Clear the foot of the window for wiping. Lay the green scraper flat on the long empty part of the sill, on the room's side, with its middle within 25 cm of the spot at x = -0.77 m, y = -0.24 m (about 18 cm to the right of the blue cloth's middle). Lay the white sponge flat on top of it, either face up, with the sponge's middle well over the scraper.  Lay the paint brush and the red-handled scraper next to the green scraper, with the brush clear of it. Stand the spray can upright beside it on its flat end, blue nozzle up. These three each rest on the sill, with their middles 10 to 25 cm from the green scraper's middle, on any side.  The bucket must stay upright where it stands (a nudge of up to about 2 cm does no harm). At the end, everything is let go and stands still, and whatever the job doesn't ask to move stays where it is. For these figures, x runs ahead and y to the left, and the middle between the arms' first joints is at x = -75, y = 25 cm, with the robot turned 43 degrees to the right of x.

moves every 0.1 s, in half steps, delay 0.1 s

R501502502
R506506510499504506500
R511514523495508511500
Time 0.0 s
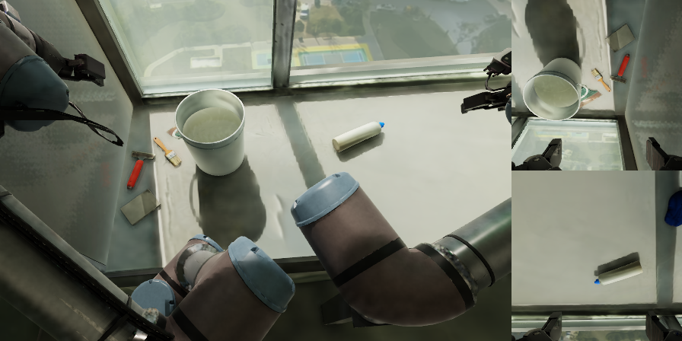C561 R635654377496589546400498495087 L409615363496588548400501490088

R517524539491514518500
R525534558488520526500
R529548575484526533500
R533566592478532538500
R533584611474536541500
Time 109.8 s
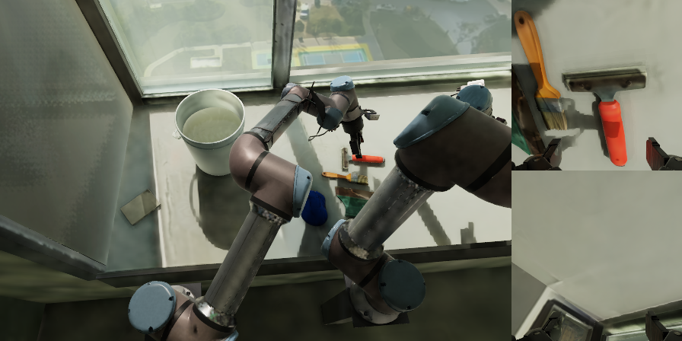C561 R684713413560572534431525568087 L600765416540586468529522593088

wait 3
L497496503502502499500
L489482512510510494500
L477458525519518488500
L460432538531530481500
L445408548543540475500
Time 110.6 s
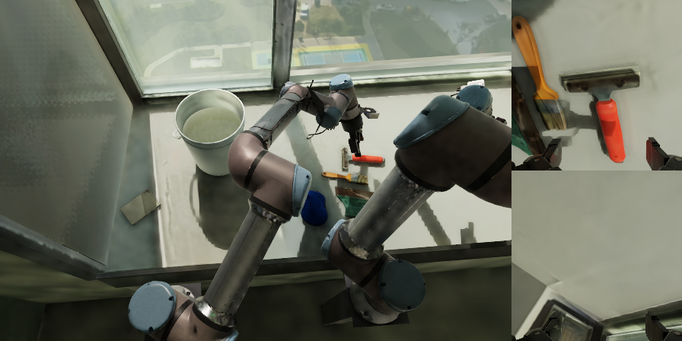C561 R684713413560572534431525568087 L599762419541586470534516593088

L429390555552550473500
L417378556560554471500
L409372552564558474500
L409374546565556477500
L413384537562552480500
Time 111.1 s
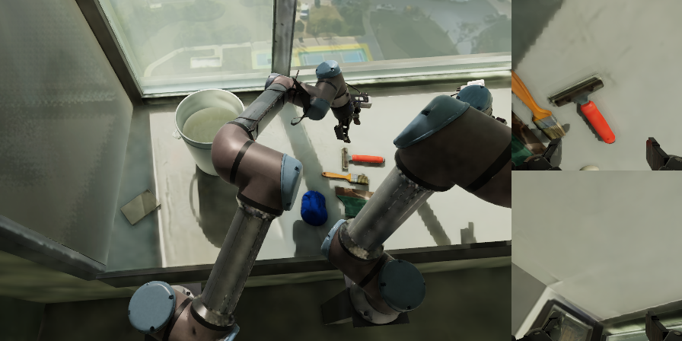C561 R684713413560572534431525568087 L587745427548586484557484580088

L423402529553544484500
L440428518542534489500
L460454511526522494500
L476474505515512497500
L487488501508506500500
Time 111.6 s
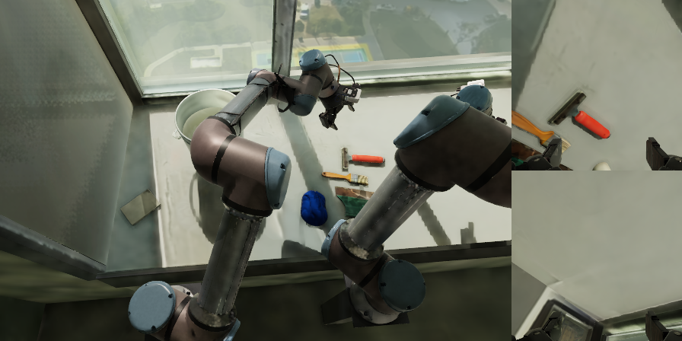C561 R684713413560572534431525568087 L578733431551586494569464563088

L494494501
hold
hold
hold
L498500500
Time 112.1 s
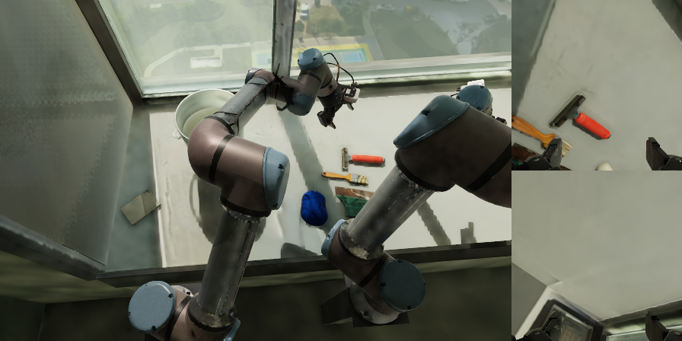C561 R684713413560572534431525568087 L577732431551586495570462560088

L488496505504502501500
L472490512508506500500
L454480522514510501500
L431472531522514503500
L411462538527518507500
L388454545535524510500
L367448548540528512500
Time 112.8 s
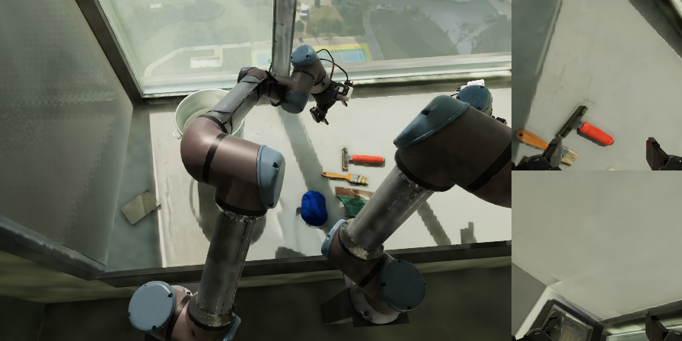C561 R684713413560572534431525568087 L568728435549587501575458551088

L348442550544530515500
L330436549547534520500
L316430546550536522500
L300426542551540529500
L288424535552542533500
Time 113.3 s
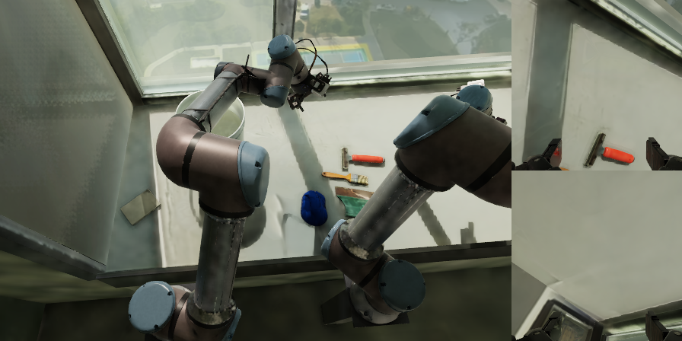C561 R684713413560572534431525568087 L543718442542590514585455527088

L278424526553544537500
L272422517552544541500
L266422507549546545500
L263424494546546548500
L261426483543546554500
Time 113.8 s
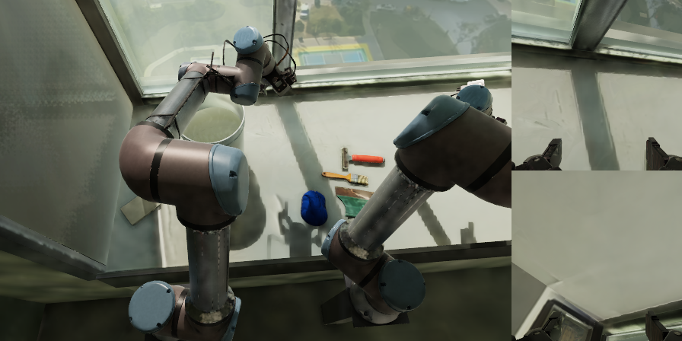C561 R684713413560572534431525568087 L509707446529591531596471495088

L262428471540544557500
L267430460537544558500
L274434449532542561500
L282438441526540562500
L294444434522538561500
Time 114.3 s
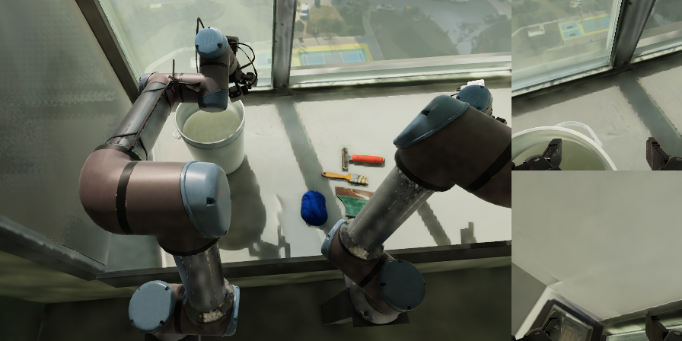C561 R684713413560572534431525568087 L474696441510589544595504470088

L305448428518536562500
L319454423513534559500
L332458422509532558500
L348462422506528553500
L364468424504526550500
